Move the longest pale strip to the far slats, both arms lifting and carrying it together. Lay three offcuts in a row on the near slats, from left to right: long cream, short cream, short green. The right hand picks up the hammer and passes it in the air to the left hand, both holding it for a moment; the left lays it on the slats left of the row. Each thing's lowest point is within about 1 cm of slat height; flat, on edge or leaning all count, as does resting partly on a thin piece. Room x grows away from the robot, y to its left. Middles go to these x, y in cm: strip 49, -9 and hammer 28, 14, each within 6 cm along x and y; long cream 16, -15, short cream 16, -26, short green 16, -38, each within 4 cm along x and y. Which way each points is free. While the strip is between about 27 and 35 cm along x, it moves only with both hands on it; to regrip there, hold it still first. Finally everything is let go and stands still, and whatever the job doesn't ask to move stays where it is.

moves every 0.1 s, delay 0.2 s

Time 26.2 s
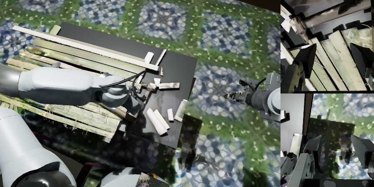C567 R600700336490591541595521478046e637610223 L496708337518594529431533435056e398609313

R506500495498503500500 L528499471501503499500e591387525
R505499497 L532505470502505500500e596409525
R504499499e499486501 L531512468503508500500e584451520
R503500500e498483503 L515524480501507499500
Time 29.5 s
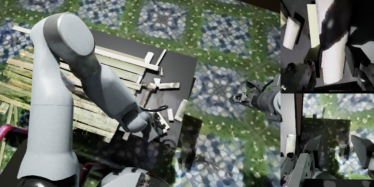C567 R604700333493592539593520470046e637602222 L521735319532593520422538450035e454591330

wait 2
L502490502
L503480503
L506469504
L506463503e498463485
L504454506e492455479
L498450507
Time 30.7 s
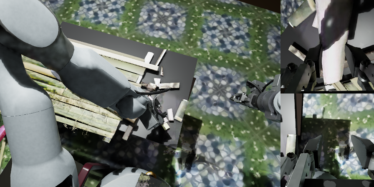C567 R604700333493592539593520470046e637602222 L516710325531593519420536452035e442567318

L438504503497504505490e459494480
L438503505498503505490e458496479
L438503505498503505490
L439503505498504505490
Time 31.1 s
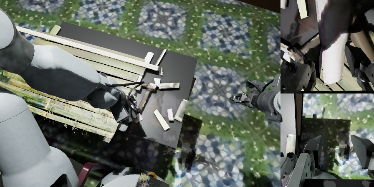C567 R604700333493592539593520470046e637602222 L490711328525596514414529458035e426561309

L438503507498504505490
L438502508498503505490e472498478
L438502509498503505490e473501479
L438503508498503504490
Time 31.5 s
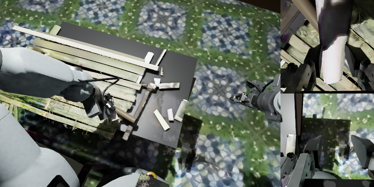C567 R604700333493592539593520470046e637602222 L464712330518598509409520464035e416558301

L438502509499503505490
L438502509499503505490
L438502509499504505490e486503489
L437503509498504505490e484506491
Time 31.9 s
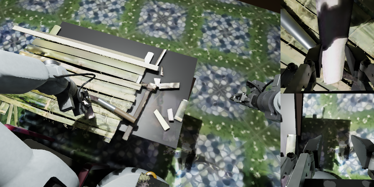C567 R604700333493592539593520470046e637602222 L439713332512599505406513469035e408558294

L443504509498503504490
L446505509499502504490
L461514506499502503490
L474522505499503504490
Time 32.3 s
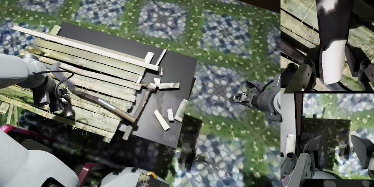C567 R604700333493592539593520470046e637602222 L415715335505600501403506475035e403561292

L489524502499502503490
L497521502
L500515501
L500509500
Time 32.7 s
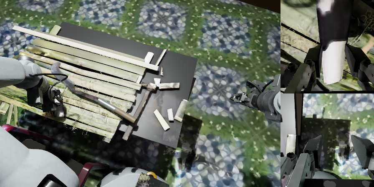C567 R604700333493592539593520470046e637602222 L405723337501600500402501478035e399567295

L500504501
hold
Le504499503
Le504499503
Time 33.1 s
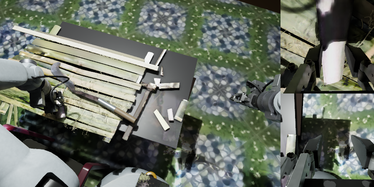C567 R604700333493592539593520470046e637602222 L405726337501600500402501478035e398570297

hold
hold
hold
L501499501500501500518
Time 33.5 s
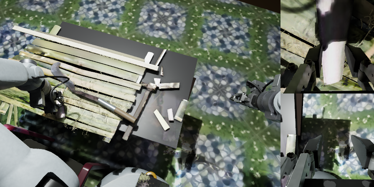C567 R604700333493592539593520470046e637602222 L405727337501600500402501478035e399570297

L501499500500501500518
L500498500500500500515
L500497499500500500505
L500487499
L500478499
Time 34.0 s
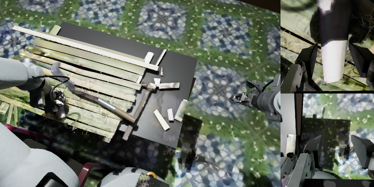C567 R604700333493592539593520470046e637602222 L405726337501600500402501479051e400569297

L511472499
L521469497
L541479495499502500500
L556490495e522488507
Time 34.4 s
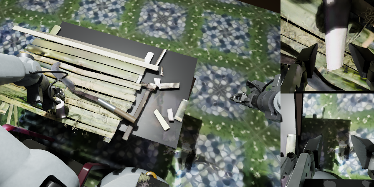C567 R604700333493592539593520470046e637602222 L408717338501600501402501478051e404562295

L564497492499503499500
L562499491499503500500
L562500492
L562500493499503500500
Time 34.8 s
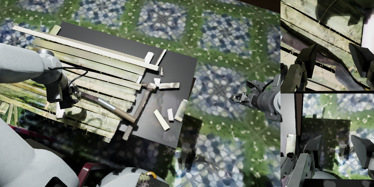C567 R604700333493592539593520470046e637602222 L430712337501600501402501479051e412557297

L561500493499503500500e518505518
L561499493499503500500e518507518
L562499494500503500500
L561499495500503500500
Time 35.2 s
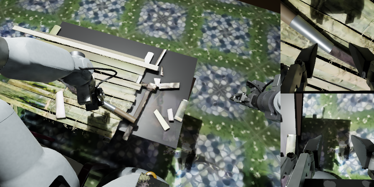C567 R604700333493592539593520470046e637602222 L455712334501600500402501481051e422558304

L561500494499503500500
L560500497e531511519
L561499499501502500500e530513518
L561499498500502500500
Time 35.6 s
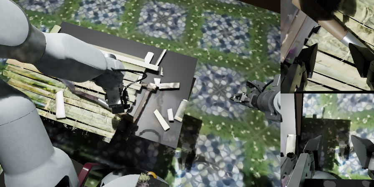C567 R604700333493592539593520470046e637602222 L481711332501600499401501484051e437560311

L562499498500503500500
L561499500
L561498499501502500496e530520514
L561498500e525526516
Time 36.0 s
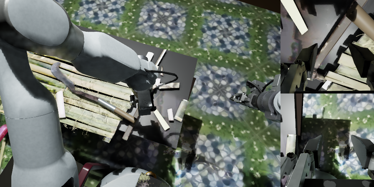C567 R604700333493592539593520470046e637602222 L506711330500600499401500486051e452565317

L559502499
L555505500500502499500
L536516501e519533514
L521525502e506540518
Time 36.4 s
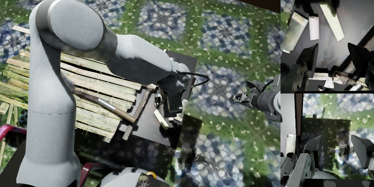C567 R604700333493592539593520470046e637602222 L531711328500600500401500488048e465573322

L507525499
L503518499
L502508501e496514506
L499503500e494510505
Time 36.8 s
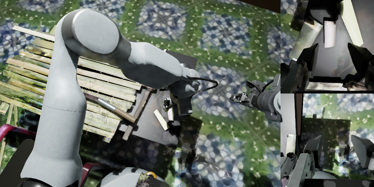C567 R604700333493592539593520470046e637602222 L538720328501600499401501489048e470585326

hold
hold
hold
hold
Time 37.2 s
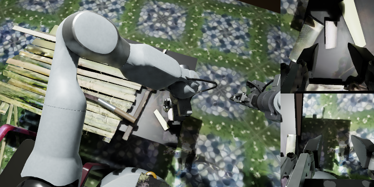C567 R604700333493592539593520470046e637602222 L538721328501600500401501489048e469588328

L500509502500501500493
L500517503500501500493
L500526503500501501490
L499530503500500501494e497535509
L499526502e491536510
L500521499
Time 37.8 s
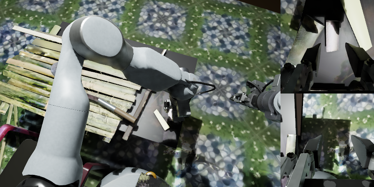C567 R604700333493592539593520470046e637602222 L539729329500600500400500491039e471593329

L502512500
L501508501
L500504501500500500463e494511503
L500502500500500500463e493509502
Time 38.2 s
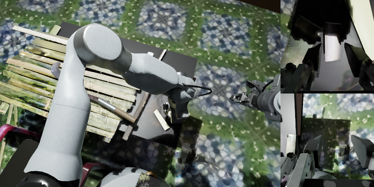C567 R604700333493592539593520470046e637602222 L539736329500600500401500490038e469602331

L501501499500500499476
L501500499500500500481
L500500499500500500481
L500500499500500500481
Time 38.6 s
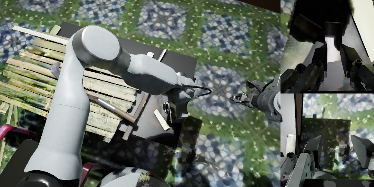C567 R604700333493592539593520470046e637602222 L539737330500600500401500490021e468604332

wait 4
L500490500
L500479500
L501467501
L500462501e482486500
L496454500e475484499
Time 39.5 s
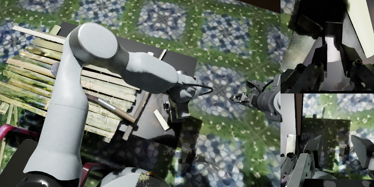C567 R604700333493592539593520470046e637602222 L538731329500600500401500490021e466601332

L492449499
L471464498
L449482497500499500490
L435498494
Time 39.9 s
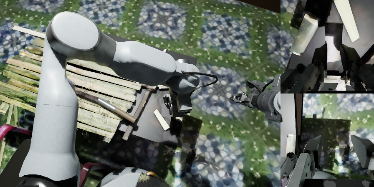C567 R604700333493592539593520470046e637602222 L535713330501600500401501489021e456594331

L437502493500499500490
L437504493
L437504492499499500490
L438503492e437508475
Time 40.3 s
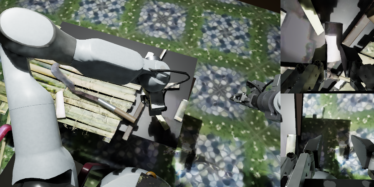C567 R604700333493592539593520470046e637602222 L510711330501600501401501487021e432590326

L438503493499499500490e437512469
L438504493499498501490
L438504494
L438503494499498500490
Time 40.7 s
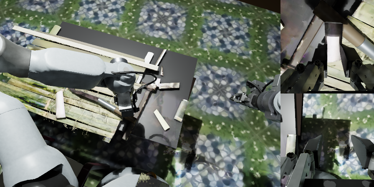C567 R604700333493592539593520470046e637602222 L484712329501600501401501485021e406593315

L439503494
L440503495499498500490
L440504495
L445505497500498499490e468569425
